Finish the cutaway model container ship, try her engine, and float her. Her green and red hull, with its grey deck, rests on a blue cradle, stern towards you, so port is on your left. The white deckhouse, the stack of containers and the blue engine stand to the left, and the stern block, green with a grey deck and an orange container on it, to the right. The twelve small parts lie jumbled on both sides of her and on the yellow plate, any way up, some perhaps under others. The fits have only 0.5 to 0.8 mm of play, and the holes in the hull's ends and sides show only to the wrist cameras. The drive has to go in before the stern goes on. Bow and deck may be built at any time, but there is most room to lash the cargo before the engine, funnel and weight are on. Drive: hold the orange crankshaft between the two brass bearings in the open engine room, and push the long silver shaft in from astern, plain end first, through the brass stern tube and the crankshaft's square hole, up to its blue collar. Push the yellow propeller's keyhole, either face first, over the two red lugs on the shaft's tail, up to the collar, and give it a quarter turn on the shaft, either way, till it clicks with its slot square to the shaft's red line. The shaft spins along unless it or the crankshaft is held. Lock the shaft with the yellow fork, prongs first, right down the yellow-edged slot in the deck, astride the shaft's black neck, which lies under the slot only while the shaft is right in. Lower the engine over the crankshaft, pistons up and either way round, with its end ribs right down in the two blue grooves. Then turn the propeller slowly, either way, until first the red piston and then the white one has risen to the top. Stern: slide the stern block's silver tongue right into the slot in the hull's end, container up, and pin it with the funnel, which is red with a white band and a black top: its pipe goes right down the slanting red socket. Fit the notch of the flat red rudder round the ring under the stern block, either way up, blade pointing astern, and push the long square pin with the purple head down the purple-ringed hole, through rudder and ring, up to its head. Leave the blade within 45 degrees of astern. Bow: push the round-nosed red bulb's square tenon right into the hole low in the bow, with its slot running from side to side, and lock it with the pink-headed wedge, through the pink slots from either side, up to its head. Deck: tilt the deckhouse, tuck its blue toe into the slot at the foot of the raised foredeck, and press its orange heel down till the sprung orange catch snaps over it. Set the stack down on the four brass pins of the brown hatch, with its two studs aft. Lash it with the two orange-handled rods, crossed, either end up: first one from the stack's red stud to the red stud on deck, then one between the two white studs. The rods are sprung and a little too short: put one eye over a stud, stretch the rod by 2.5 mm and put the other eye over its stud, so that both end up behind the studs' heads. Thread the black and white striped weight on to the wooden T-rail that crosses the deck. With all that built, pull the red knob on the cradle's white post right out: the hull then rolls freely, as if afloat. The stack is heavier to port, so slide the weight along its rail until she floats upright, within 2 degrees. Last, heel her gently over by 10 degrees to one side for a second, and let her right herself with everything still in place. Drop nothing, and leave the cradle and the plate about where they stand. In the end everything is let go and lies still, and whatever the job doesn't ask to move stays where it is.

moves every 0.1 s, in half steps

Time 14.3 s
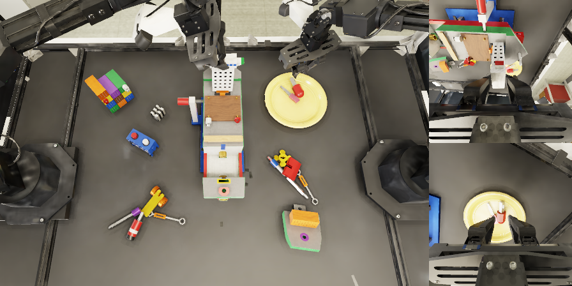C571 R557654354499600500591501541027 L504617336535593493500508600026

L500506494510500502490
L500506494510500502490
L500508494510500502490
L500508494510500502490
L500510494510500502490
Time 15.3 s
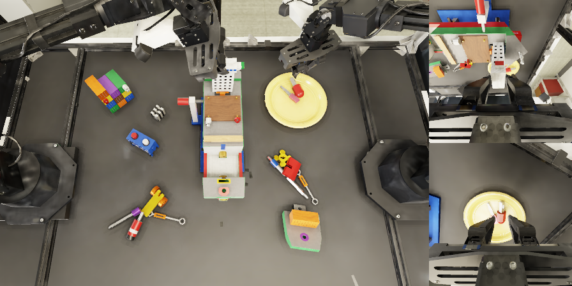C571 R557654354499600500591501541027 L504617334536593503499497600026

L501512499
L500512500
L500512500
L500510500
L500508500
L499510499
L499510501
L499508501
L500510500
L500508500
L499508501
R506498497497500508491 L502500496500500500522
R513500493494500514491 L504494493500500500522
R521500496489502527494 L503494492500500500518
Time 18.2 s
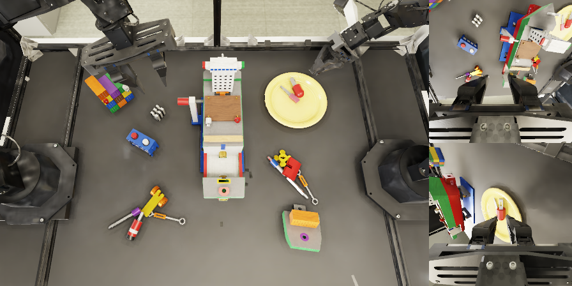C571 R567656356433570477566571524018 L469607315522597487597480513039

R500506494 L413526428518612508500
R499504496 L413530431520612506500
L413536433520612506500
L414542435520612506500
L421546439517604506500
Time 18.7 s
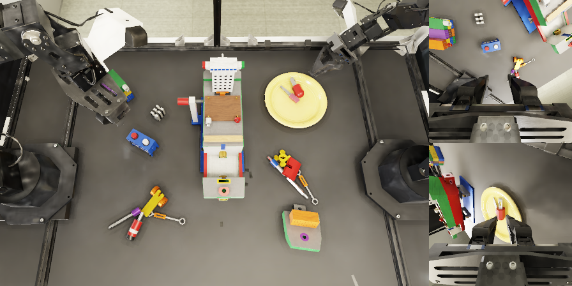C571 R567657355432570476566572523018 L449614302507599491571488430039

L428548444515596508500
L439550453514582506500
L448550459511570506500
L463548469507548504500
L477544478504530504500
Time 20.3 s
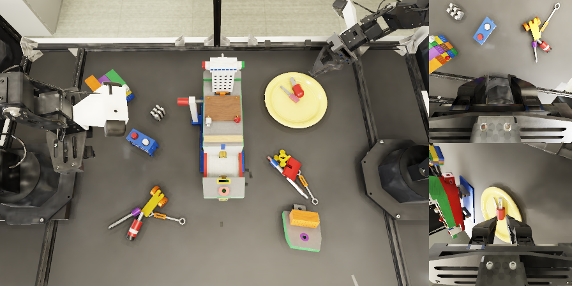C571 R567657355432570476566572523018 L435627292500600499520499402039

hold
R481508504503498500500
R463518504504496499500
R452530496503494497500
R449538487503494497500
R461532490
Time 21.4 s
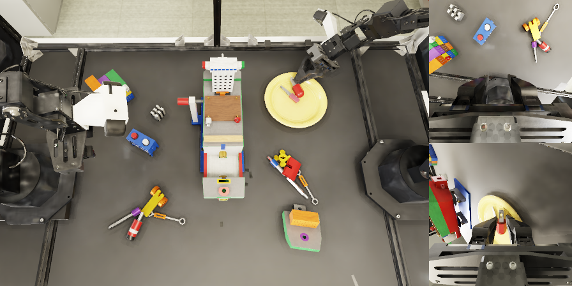C571 R558665354434571476566571525017 L436626293500600499520499402039

R493506496
R496506496
R497504497
R497504497
R497504497
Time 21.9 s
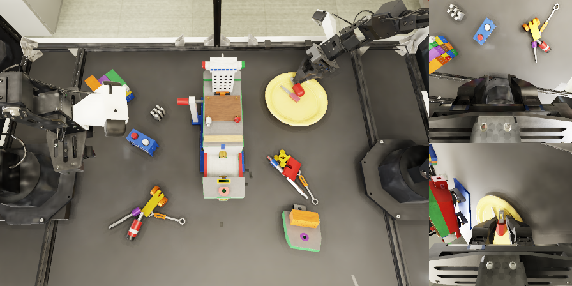C571 R557665354434571475566571525017 L436626293500600499520499402039

R497504497
R497502497
hold
hold
hold
hold
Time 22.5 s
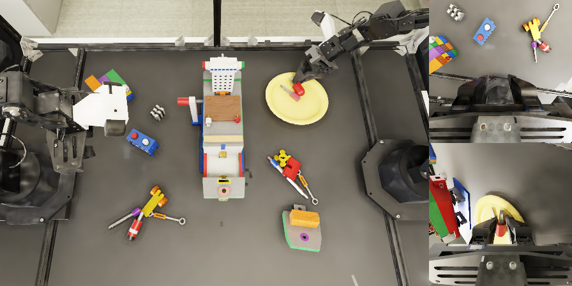C571 R557666353434571475566571526017 L436626293500600499520499402039

R501500501500502500483
R501500501500502500483
R500500500500502500492
R501500501500500500492
R500500500500500500492
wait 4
R503478509502504496492
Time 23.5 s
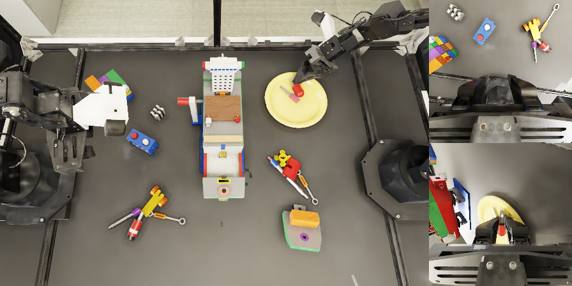C571 R557666353434571475567570525009 L436626293500600499520499402039

R507456516505506490492
R516442520505510473492
R526438522506516459492
R537444525506522439492
R550450527508526424492
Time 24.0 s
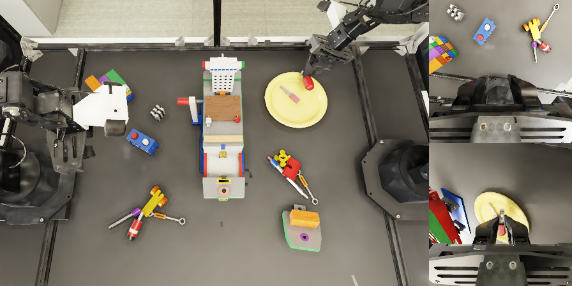C571 R564658355457588481588546511009 L436626293500600499520499402039

R558464530507526414492
R563478529505526408492
R566486529503528407492
R564496530502528405492
R560504529502528411492
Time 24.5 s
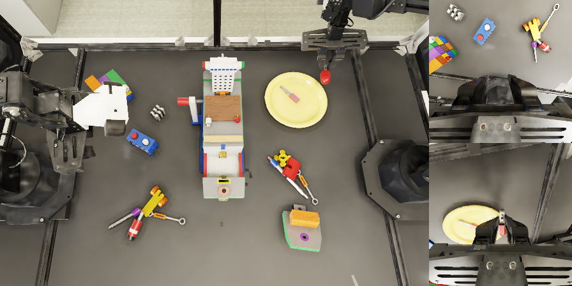C571 R577656358520596481597477487009 L436626293500600499520499402039

R556508527503526415492
R549514526504524428492
R540520523502522438492
R531526515502516452492
R524528511501512463492
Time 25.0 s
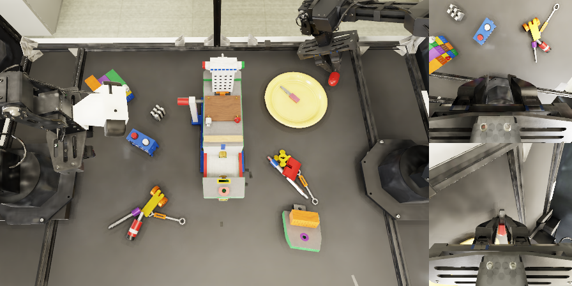C571 R587663361559576472571435475009 L436626293500600499520499402039

R510520507504506477492
R504512507503504489492
R498504507504502496492
R498502507
R498502507
R497500508
R497500508
R498502507
R497500506
R497500506
R498500507
R498500507
R501498504503500500514
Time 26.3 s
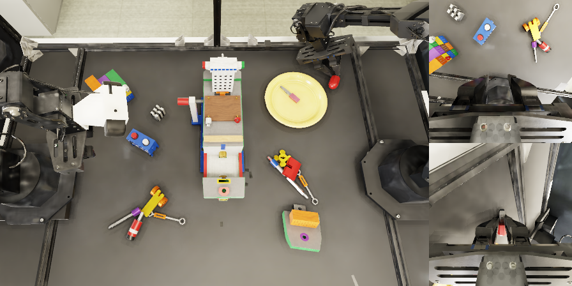C571 R588666360564571470566430475010 L436626293500600499520499402039

R504494502500500500507
R504494502
R504494502
R497486506
R490480510
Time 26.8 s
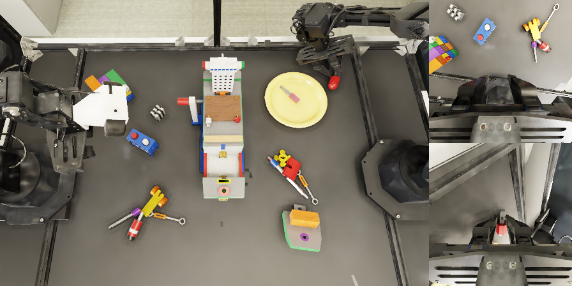C571 R588666360564571470567430476016 L436626293500600499520499402039

R478464518501492499524
R468450524501484501524
R474450513493462504514
R486450502484446504500
R494446497477424508500
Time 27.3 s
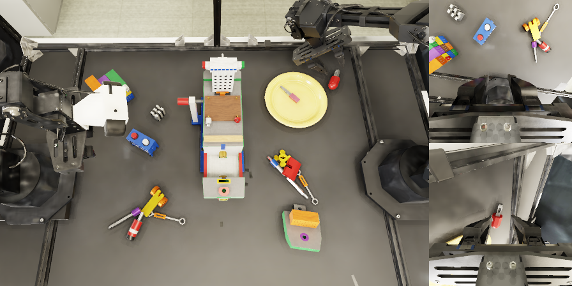C571 R585659361569569479571430504039 L436626293500600499520499402039

R499446496471408510500
R500448497467400512500
R503452494467398512500
R500460494467398512500
R499468493466398513500
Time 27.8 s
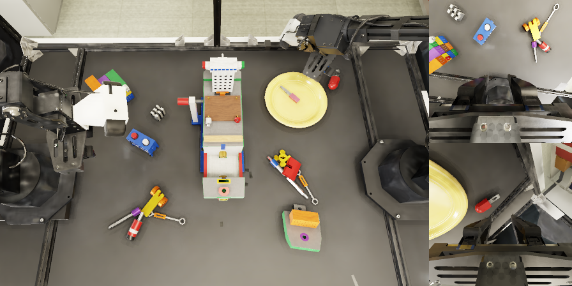C571 R587652359566574512543449574039 L436626293500600499520499402039

R503474494464400514500
R506476495464400514500
R503482492466400516500
R502488490463402516500
R503496489463404516500
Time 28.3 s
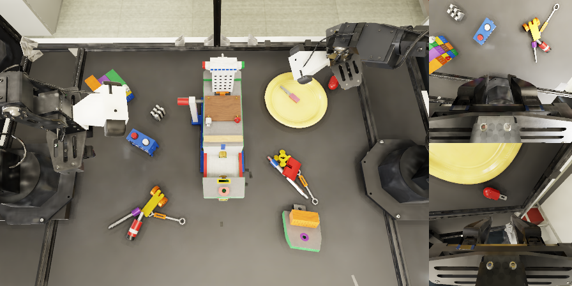C571 R587649356539587530470481593039 L436626293500600499520499402039

R505500487461404517500
R503504489464412514500
R500508492467422514500
R499516493471436513500
R499522493474446510500
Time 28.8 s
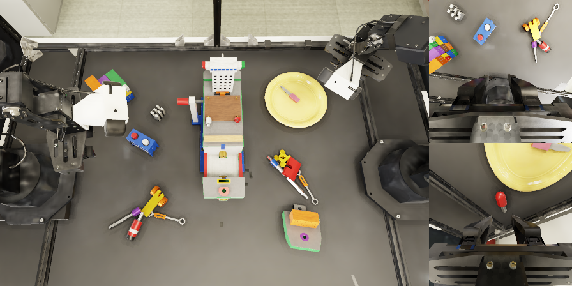C571 R586651355512597522416498555039 L436626293500600499520499402039

R497524500483462508500
R496528501487474507500
R497520503493488504500
R501512501
R504506502
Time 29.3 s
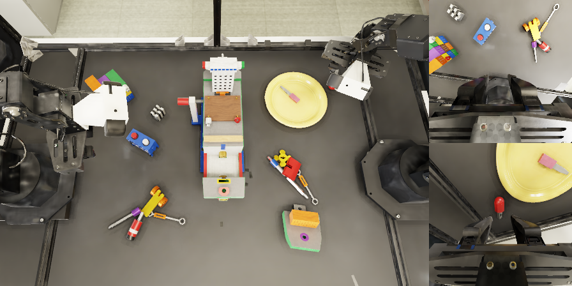C571 R585655355505598518408498539039 L436626293500600499520499402039

R504504502
R506504503
R506504503
R504504502
hold
hold
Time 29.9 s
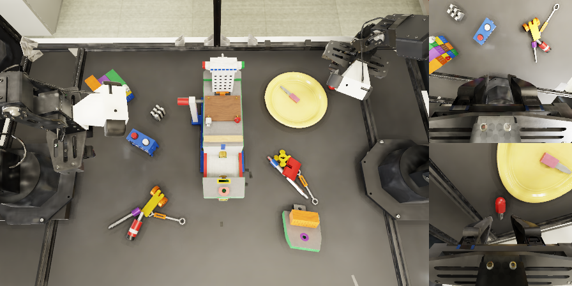C571 R585655355506598517409498540039 L436626293500600499520499402039

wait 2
R496514493
R493530484500500497500
R498546486
R500554492
R500546497
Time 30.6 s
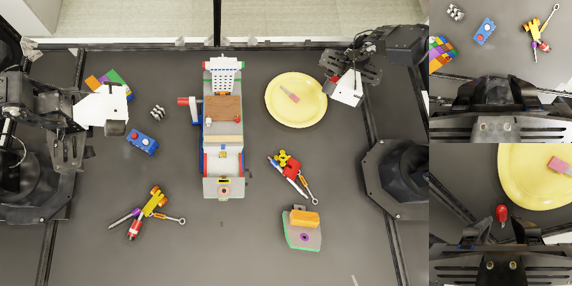C571 R585663354507598517409499541039 L436626293500600499520499402039

R500536500
R501522499
R501514499
R501510499
R502510496
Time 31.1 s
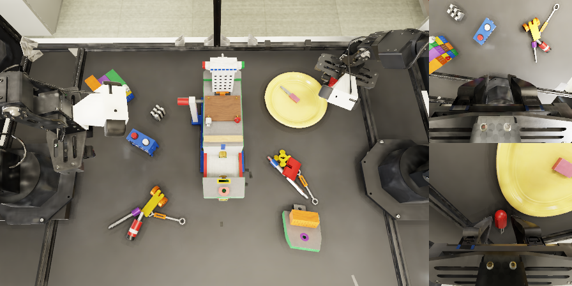C571 R585667354506598517409499541039 L436626293500600499520499402039

R502508496
R503504497
R504504496
R502502496
R502502496
R502502496
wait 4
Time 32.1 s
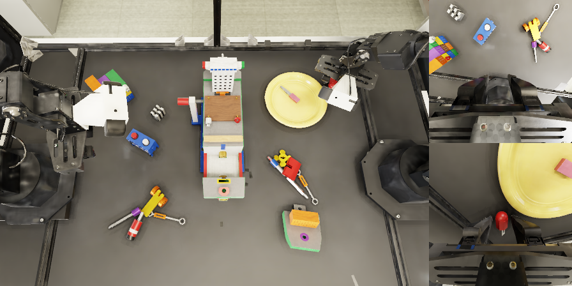C571 R585668354507598517409499541039 L436626293500600499520499402039

R500500500499500501461
R499500499499500501461
R501500501500500500475
R501498501500500500479
R501498501500500500479
R500500500500500500479
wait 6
R496476507503500503490
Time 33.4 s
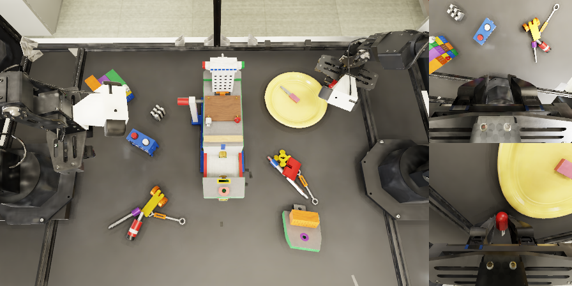C571 R586668354506598516409499541022 L436626293500600499520499402039

R490452515504498504490
R474438513497516506490
R460438507489534505490
R433450508476562506490
R413462507467580509490
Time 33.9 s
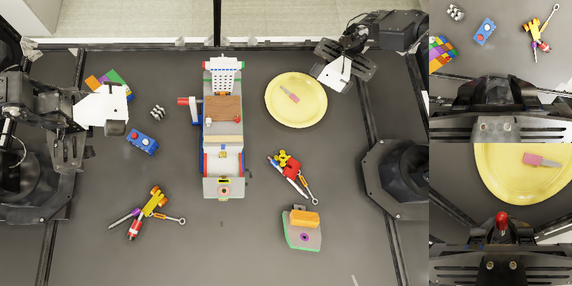C571 R579658355506600504423502564022 L436626293500600499520499402039

R402472509459594511490
R401474511456600511490
R398474514454602513490
R396472515457602513490
R399472518457604513490
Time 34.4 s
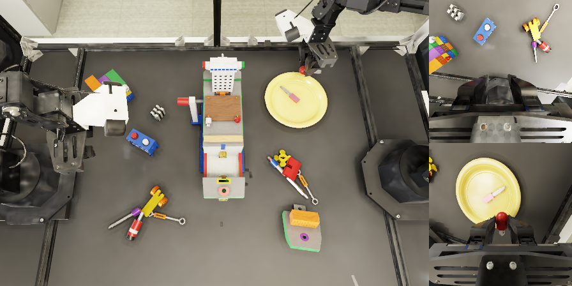C571 R559655356488595471490528595022 L436626293500600499520499402039

R397470519456602514490
R396468521457604516490
R395466522460602516490
R393470515458600514490
R395474508460596513490
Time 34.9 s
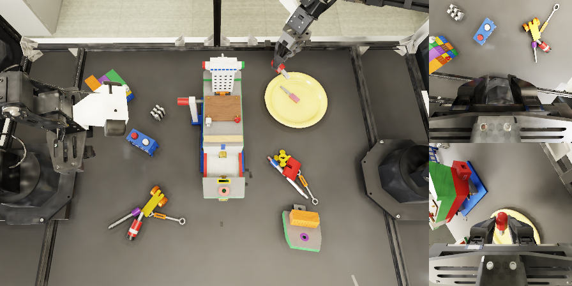C571 R538651358453580464555559559022 L436626293500600499520499402039

R404470508466588513490
R412466503471576513490
R429472503477562511490
R439474502481552509490
R459474506488536508490
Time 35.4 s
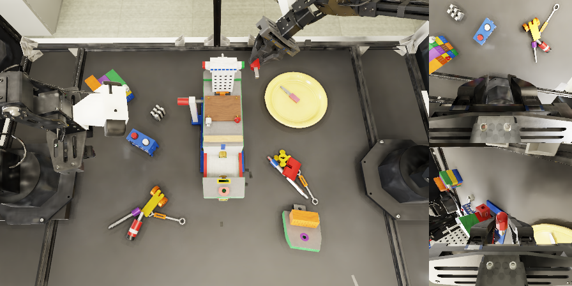C571 R523650359433571477571570508022 L436626293500600499520499402039

R473474509494526505490
R484474507498514504490
R489474502503506506490
R490472498505500506490
R490474498504500504490
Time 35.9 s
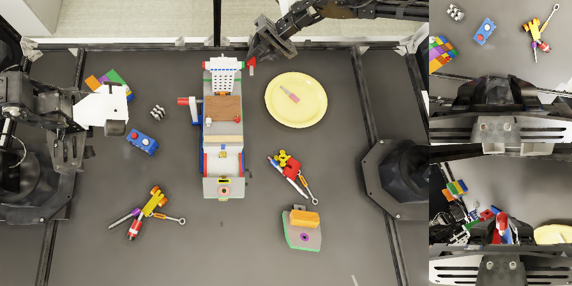C571 R522650360431570481571570498022 L436626293500600499520499402039

R490474498506498503490
R490474498507498504490
R493478498504498504490
R494486500
R497492500
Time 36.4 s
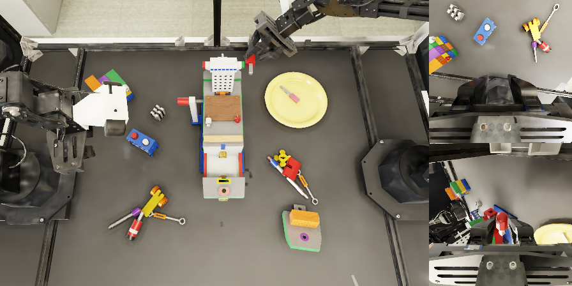C571 R521647360430569482570571500022 L436626293500600499520499402039

R497496500
R499496501
hold
hold
hold
R480508513
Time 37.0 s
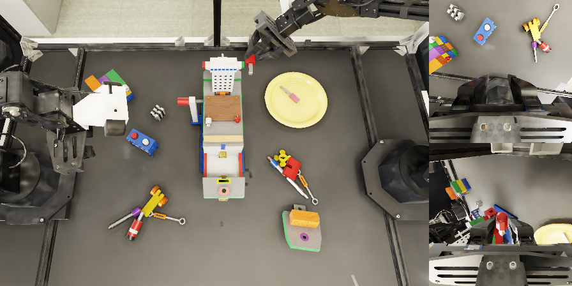C571 R520647360429568482569572500022 L436626293500600499520499402039

R461518526503500497490
R435536533
R422548537499500493490
R421544527
R429540515499500496490
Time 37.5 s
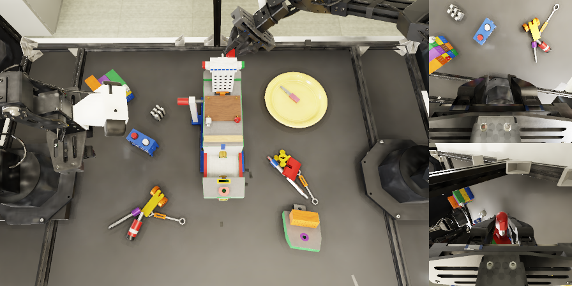C571 R506650367430570483570571501022 L436626293500600499520499402039

R453528497
R475524482
R493518487
R502520493
R504516496
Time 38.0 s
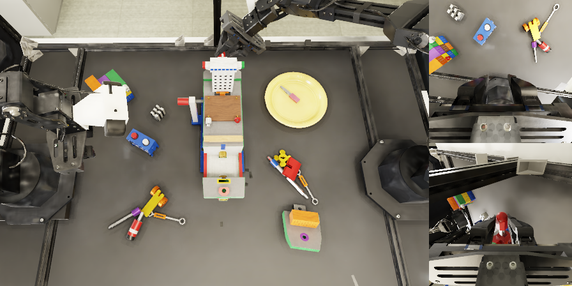C571 R501652365430570484570571502022 L436626293500600499520499402039

R504516496
R503514494
R501512499
R501510499
R501510499
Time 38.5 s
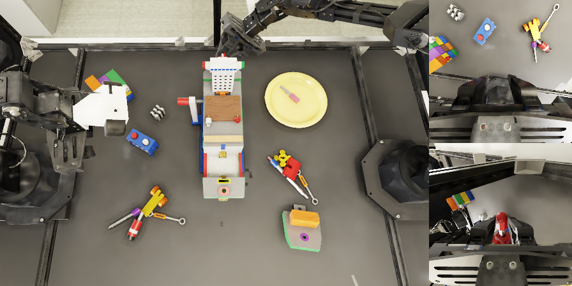C571 R502653365430570483571571502022 L436626293500600499520499402039

R500508497
R500506497
R499504499
hold
hold
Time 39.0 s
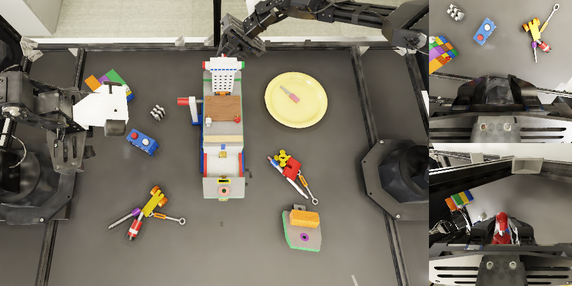C571 R502654365431570483571570501022 L436626293500600499520499402039

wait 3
R500500497499502499490
R500502494
R500502492
R502500490
R500496494
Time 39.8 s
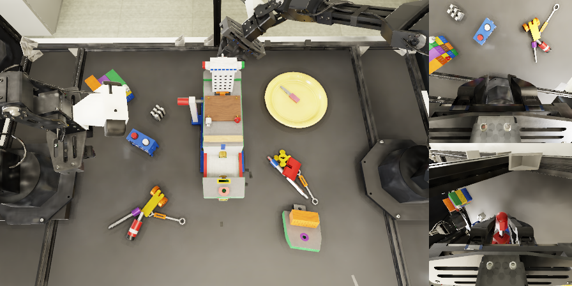C571 R502655363432571483572569500022 L436626293500600499520499402039

R501492499
R503492500
R501490501
R501488501
R501488501
R499490499
R499488499
R499492499
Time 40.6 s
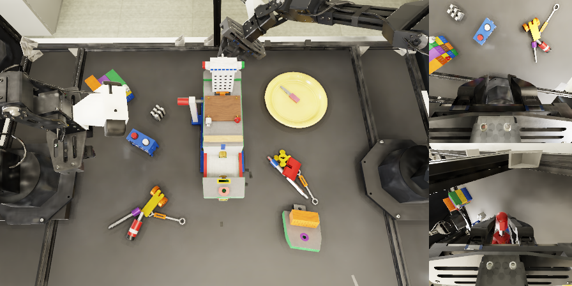C571 R502655363431571483572570499022 L436626293500600499520499402039

R499496496
R499496496
R497496494
R496496493
R496498493
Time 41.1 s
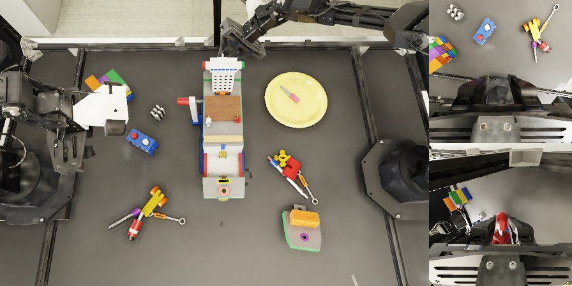C571 R502655362431571483572570499022 L436626293500600499520499402039

R497498494
R497498494
R497498494
R497498494
R497498494
R497498494
hold
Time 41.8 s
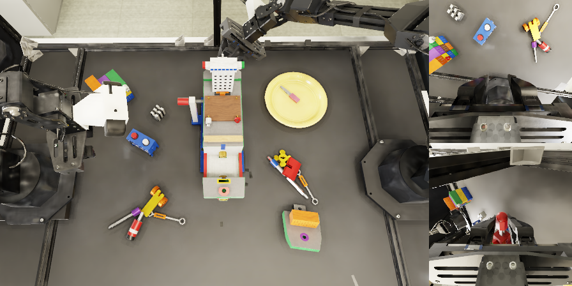C571 R502654362431571483572570500022 L436626293500600499520499402039

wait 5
R497498494500498500490
R498498489
R498500489
R496500484
R498500486
R499500484
